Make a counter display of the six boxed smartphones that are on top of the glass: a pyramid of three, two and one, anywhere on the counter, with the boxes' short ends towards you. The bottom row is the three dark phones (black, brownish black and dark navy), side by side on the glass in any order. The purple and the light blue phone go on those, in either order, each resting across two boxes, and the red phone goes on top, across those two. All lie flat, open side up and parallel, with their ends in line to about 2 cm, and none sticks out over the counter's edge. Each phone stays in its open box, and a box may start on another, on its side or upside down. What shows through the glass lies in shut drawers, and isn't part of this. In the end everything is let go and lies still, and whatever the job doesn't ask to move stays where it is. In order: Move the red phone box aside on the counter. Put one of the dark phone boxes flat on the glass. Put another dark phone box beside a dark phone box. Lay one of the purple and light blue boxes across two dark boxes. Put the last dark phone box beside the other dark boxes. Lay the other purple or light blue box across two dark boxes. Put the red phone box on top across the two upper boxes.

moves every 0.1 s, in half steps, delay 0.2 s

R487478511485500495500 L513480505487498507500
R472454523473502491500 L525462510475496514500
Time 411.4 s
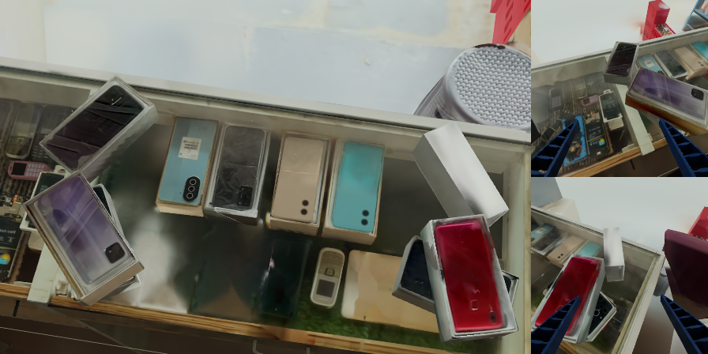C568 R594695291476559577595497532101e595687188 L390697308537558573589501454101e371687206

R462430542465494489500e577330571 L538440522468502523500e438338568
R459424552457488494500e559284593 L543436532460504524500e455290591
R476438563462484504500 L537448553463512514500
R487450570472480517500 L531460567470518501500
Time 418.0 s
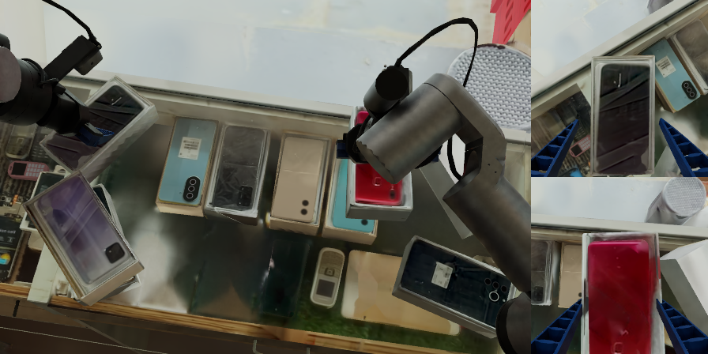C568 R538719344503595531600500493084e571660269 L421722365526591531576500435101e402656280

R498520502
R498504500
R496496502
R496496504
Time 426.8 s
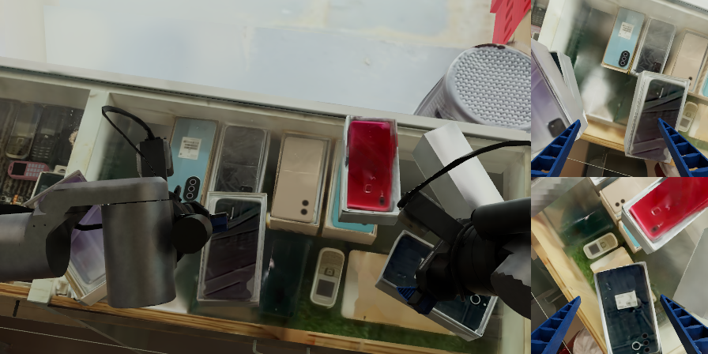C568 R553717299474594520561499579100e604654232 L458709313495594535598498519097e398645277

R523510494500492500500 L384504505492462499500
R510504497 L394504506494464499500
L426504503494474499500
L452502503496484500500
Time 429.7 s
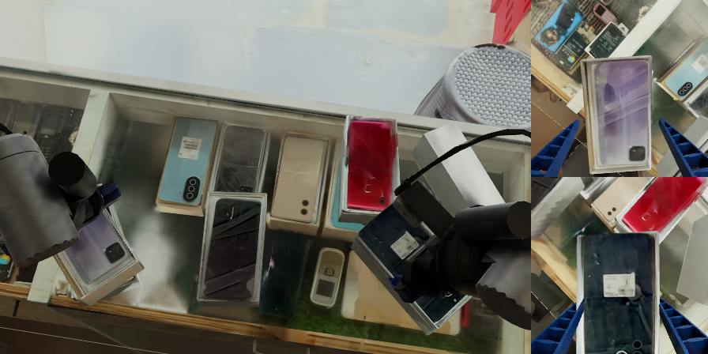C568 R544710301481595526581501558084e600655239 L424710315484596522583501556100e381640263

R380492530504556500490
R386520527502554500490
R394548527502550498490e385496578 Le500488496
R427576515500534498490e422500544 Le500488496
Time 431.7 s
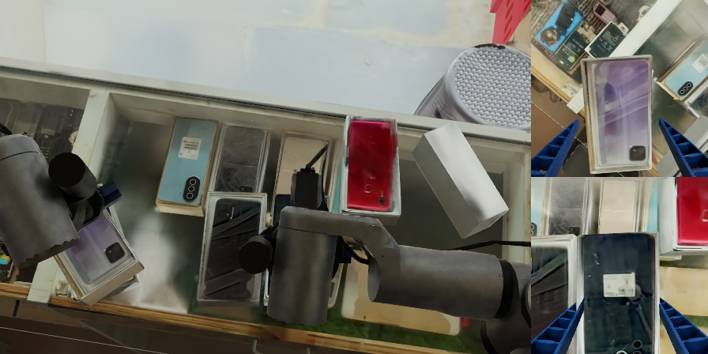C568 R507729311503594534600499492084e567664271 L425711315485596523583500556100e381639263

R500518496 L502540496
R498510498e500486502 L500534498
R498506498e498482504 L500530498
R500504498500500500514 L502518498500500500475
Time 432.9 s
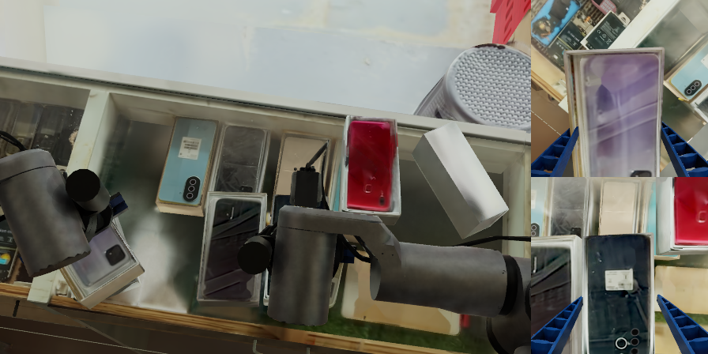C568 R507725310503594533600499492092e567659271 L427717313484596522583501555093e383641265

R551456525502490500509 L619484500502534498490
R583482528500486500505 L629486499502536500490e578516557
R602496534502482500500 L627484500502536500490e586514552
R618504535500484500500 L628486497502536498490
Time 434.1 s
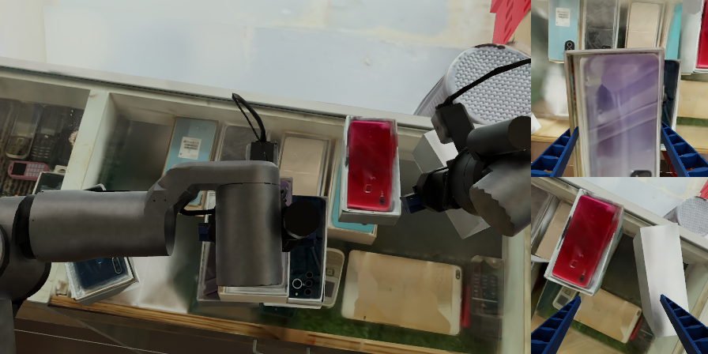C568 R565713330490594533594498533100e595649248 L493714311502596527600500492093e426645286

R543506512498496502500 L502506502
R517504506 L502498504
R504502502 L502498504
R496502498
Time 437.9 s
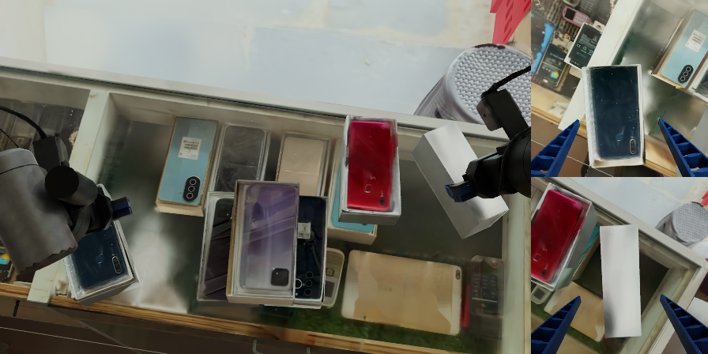C568 R575714333487594532592500538100e596651248 L425719317491596526594500533100e379644262

L499512494
L502504496
L502504496
L500502496
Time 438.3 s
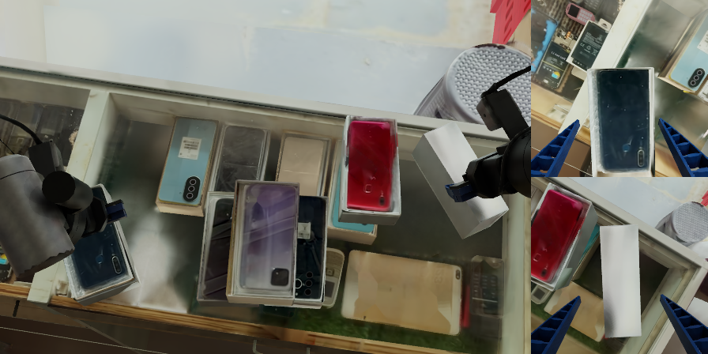C568 R575714333487594532592500538100e596651248 L423723317490596526594500534100e378645261

L500502496
L500502498
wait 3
L505516491
L511530485
L509536487
L504534496
L500530500
L500526500
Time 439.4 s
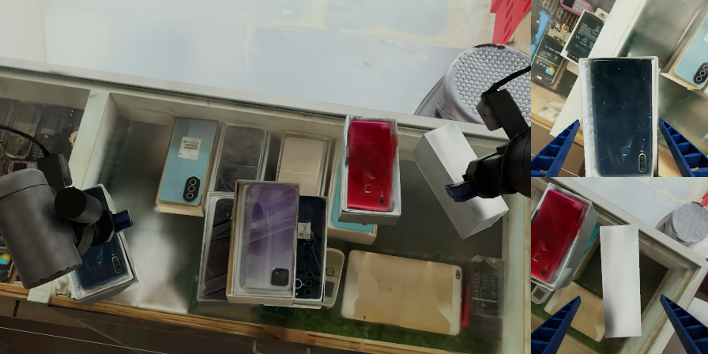C568 R575714333487594532592500538100e596651248 L424730315490596525594500535100e378647262

L498516500500498500470
L498506500500498500470
L498500502502500500483
L498500502502500500484
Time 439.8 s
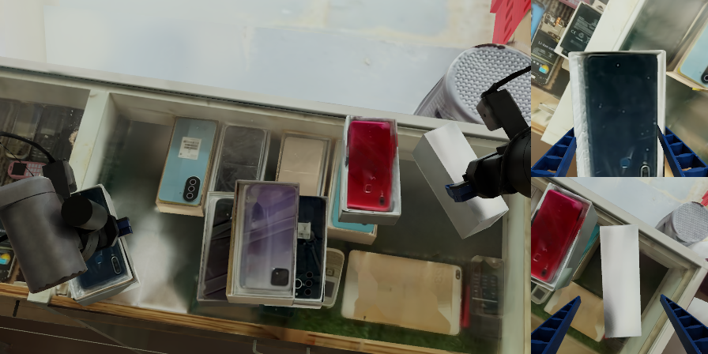C568 R575714333487594532592500538100e596651248 L424733314490596525594500535087e378649262

L522492502500510500484
L548484501500520500490
L585470502502534500490
L605460504502544500490
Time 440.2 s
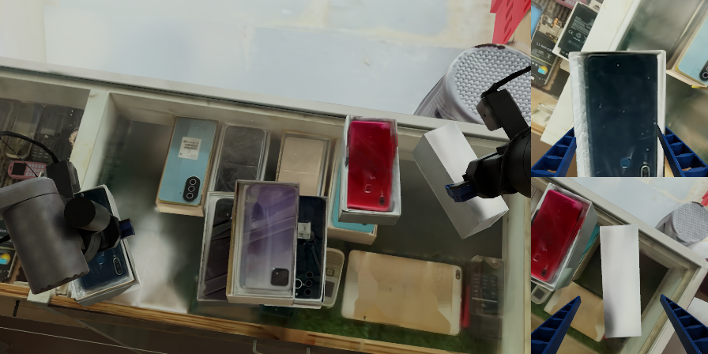C568 R575714333487594532592500538100e596651248 L427733314491596525595501531087e379649264

L605460506502542498490
L589464507504536500490e544512536
L563482506504526500490e533518525
L547502505502516498490
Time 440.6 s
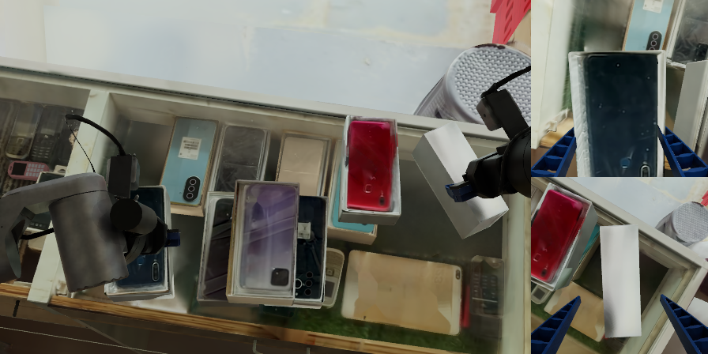C568 R575714333487594532592500538100e596651248 L446727313499597526600501502087e387650271

L519520504500506500490
L506526503
L498516504
L500504504
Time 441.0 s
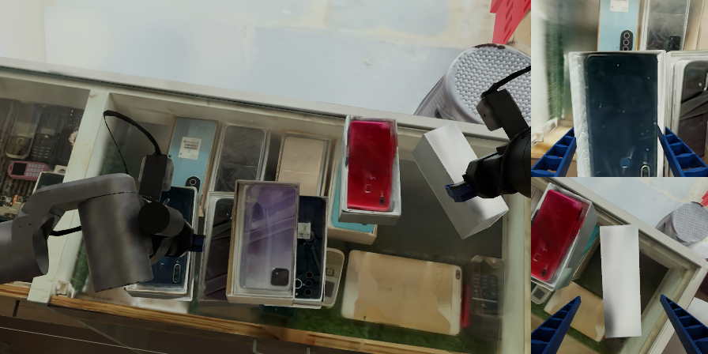C568 R575714333487594532592500538100e596651248 L454729314502596526600500492087e392654275

L501496506
L500496504
L500496504
L501496506
L500498504
L500498504
hold
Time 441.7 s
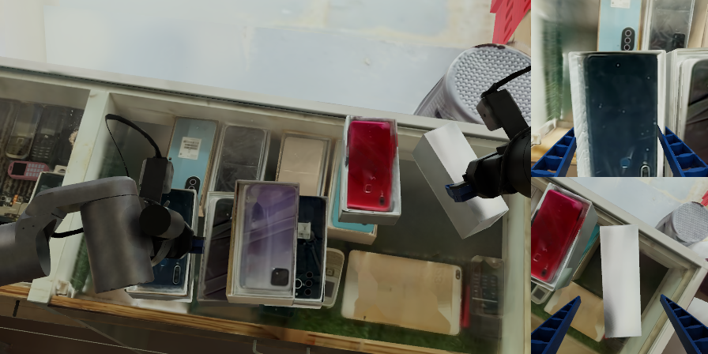C568 R575714333487594532592500538100e596651248 L454730314502596526600500492087e392655275

hold
R500522502500498500482 L500506500
R500544504500496500482 L500512500
R504552500500496498491 L500518498
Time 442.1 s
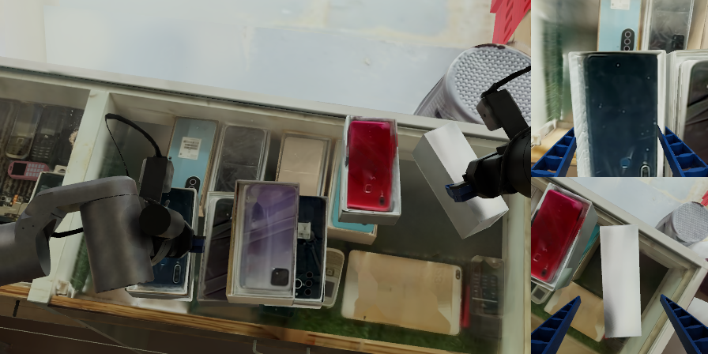C568 R575715333487594532592500539092e596652248 L454730314502596527600500492087e392655275

R504546498 L500518498
R502538498 L500510498
R502536498 L500506498
R504522500498500500460 L502504498500500500514
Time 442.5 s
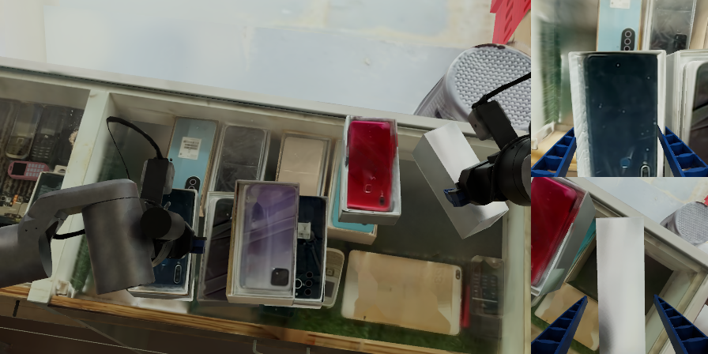C568 R575724334487594532592499540083e595655248 L454733314502596527600500492087e392656275

R504510498498500500460 L500504498500500500508
R502502500500500500469 L500504496
R502500500500500500485 L500504496
R500470500502498498486 L500472496
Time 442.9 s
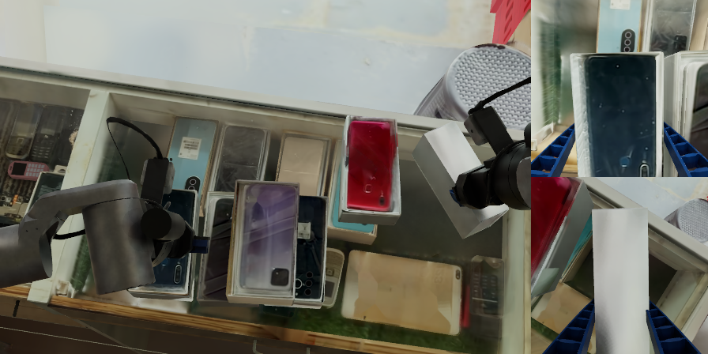C568 R575727333487594531592500540052e595656248 L454733315502596528600500492095e392656275

R496440500502498498486 L500440496
R475400509516488494490 L503394506
R453378515527476489490 L503372506
R431396515538464482490e517480472 L514364525505518493507
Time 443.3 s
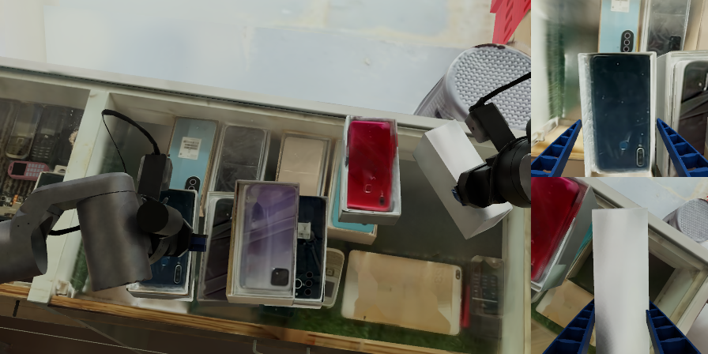C568 R573717333487594533590497544052e596653247 L454722313502597526600500492094e392651274

R417420514546458479490e517492472 L526370540507536489507
R406450507544456480490 L537388553511548485500
R410466507544456478490 L548404560510558483500
R408472507544454478490 L550414561510560483500e530504519
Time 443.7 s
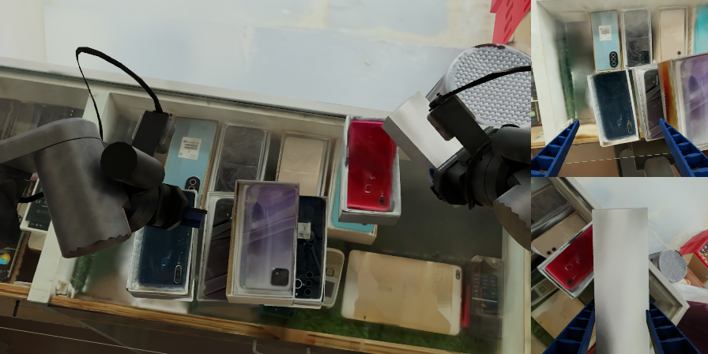C568 R556700336487582556572469562052e599650243 L459696320515595528594495466100e393642274

R410476505544456478490 L552416561510560481500e543504526
R410478505544456478490 L550424557506558481500
R406480505542454478490 L548422558506556481500
R404480503542454478490 L549442547507548485500
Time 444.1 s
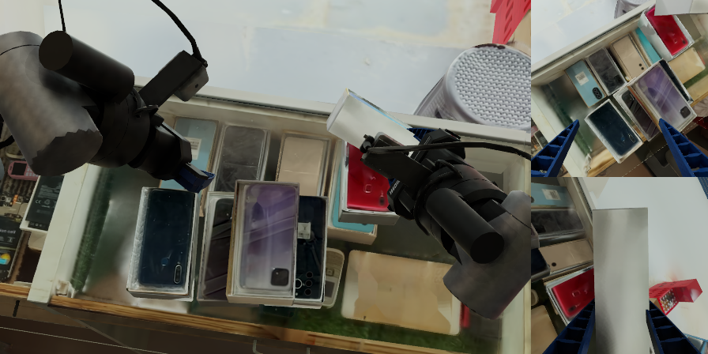C568 R540695337480565573546440566052e600651241 L468681331536591523571489431100e400641277

R404478505542456480490 L546460538505538487500
R404480503542454480490 L538494522501522492500
R404478503542454478490 L531516513500508496500
R406480505542456478490 L517518504
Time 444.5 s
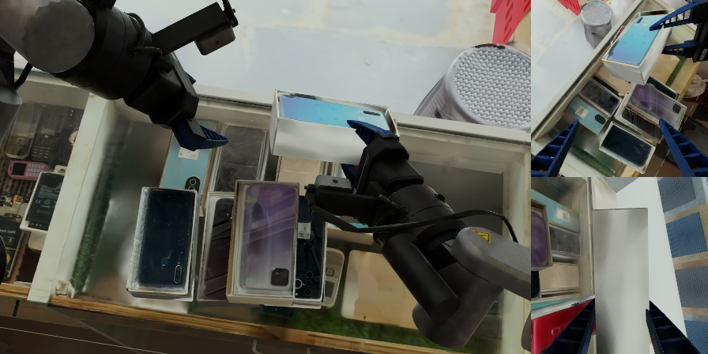C568 R518690339460542581509413549052e598658244 L478671341551585512542487410100e415639283

R406478507542456480490 L504508502
R416480504538460482490
R422478506536464482490
R442480506529474487490
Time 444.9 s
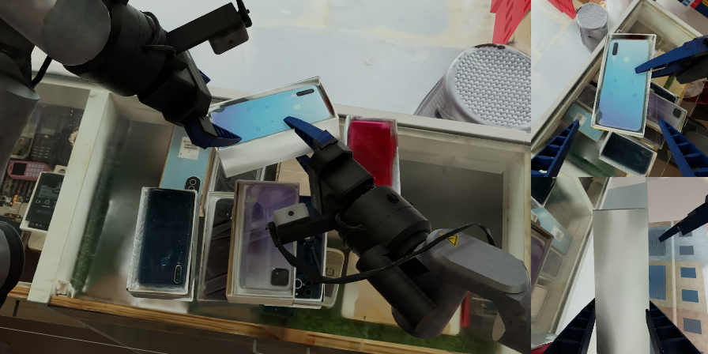C568 R501687340443528577485404524052e595664247 L480673341552585511541487410100e418639283

R460484504519482492490
R482490502510490495490 Le496490496
R492490503 Le496490496
R498490502 L496498502
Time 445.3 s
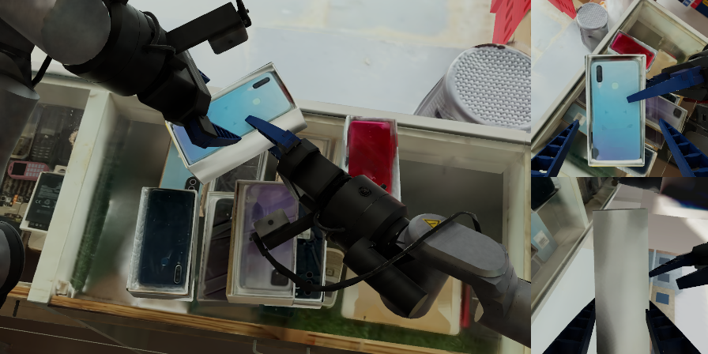C568 R490685340432521570474404503052e592665252 L481674341552585510540486410100e418639283

R500492500
R500494500
R500494500
R500494502
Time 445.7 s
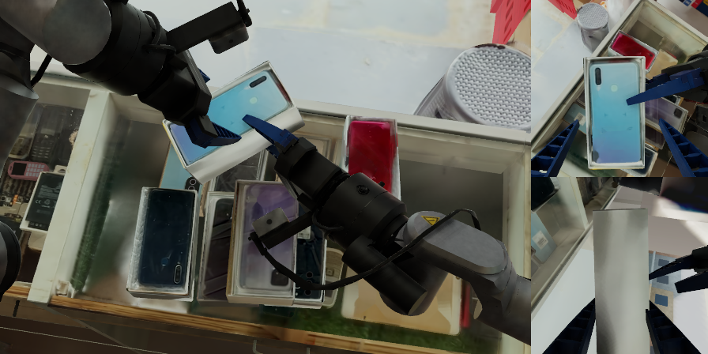C568 R490684341431521570474404503052e591664252 L480674342551585511541487410100e418638283

R500494502
R500496500
hold
hold
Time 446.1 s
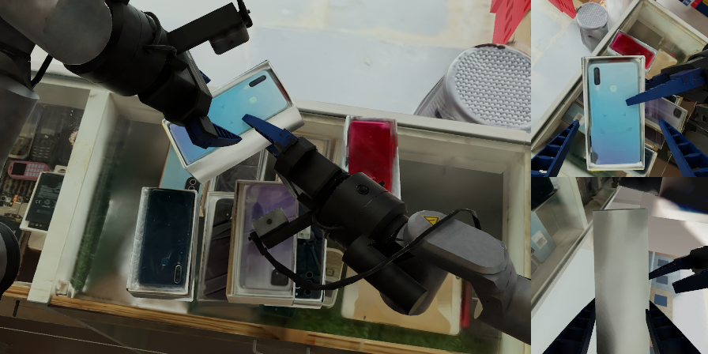C568 R490684341431520570474404502052e591664252 L480674341551585511541487410100e418638283

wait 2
L505518506
L511536513502502498500
L511546507
L510542499
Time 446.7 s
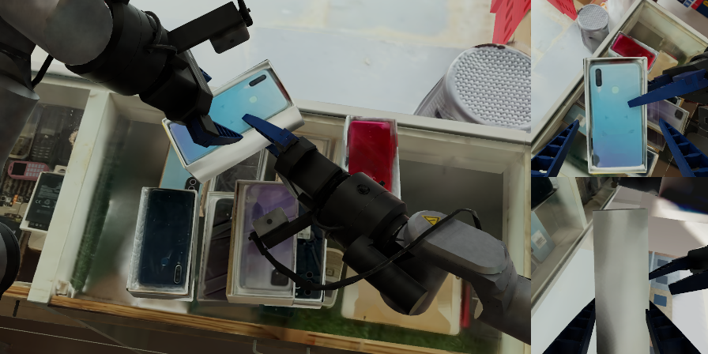C568 R490684341431520570474404502052e591664252 L481675343552584512541487409100e417639283

L510536497
L508534497
L504522498498500502464
L502510498498500502464
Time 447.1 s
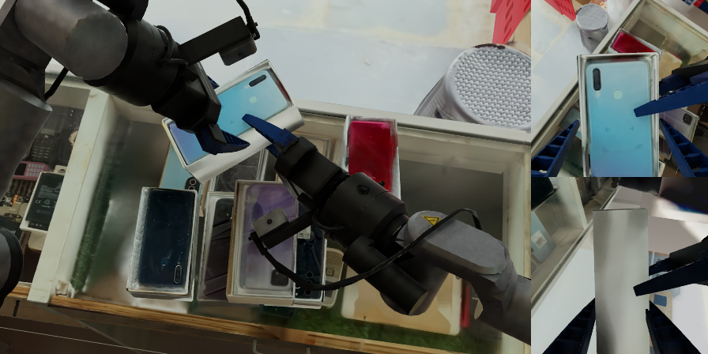C568 R490684341431520570474404502052e591664252 L483683343553584512540488409100e417643284

L502504498498500500479
L498504500500498500484
L498504500500498500484
L498504502500500500484
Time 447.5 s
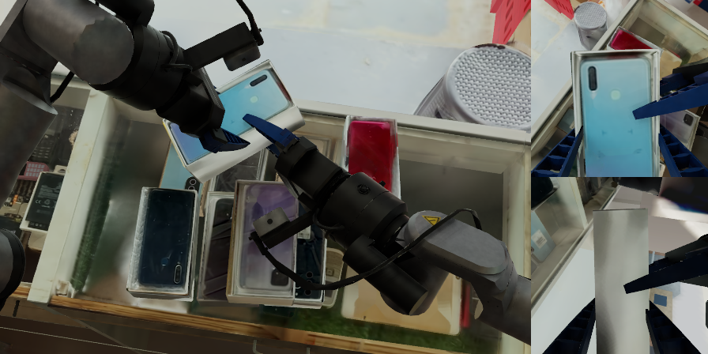C568 R490684341431520570473404502052e591664252 L484684343552584511540487409082e417644284

hold
hold
hold
hold
